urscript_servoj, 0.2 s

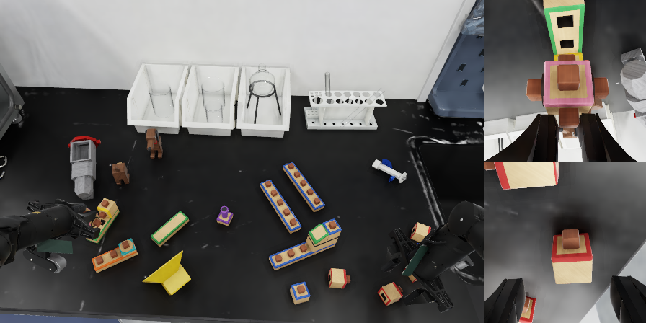R joints -8 102 -62 17 66 52, 289 -282 62, -9 27 -96, -92 -39 -3, 55. L joints 28 98 -54 -62 33 -82, 397 391 105, 69 -19 -70, 34 94 9, 13. Camera -1 24 766, 65 3 -76, 5 -100 0
servoj([-0.1413, 1.7888, -1.0895, 0.2892, 1.1556, 0.9083]) # right
rq_move(112) # right
servoj([0.4859, 1.7045, -0.9408, -1.0755, 0.5788, -1.4318]) # left
rq_move(222) # left

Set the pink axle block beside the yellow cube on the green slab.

rq_move(111) # right
servoj([0.4937, 1.7398, -0.9212, -1.1047, 0.5563, -1.4326]) # left
rq_move(255) # left
